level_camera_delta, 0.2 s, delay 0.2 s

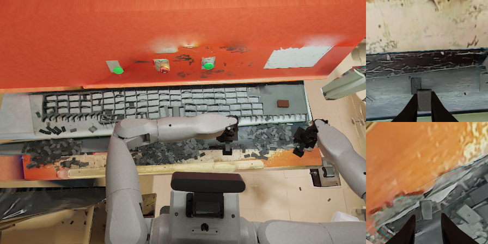R 583 1248 391, -1 100 -1, -83 -1 55, 29. L 208 1239 408, 1 100 0, -100 1 4, 15. Camera 1351, 0 93 38, 100 0 0

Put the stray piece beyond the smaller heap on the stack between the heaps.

R503504501500499499501 L502504501500500500496
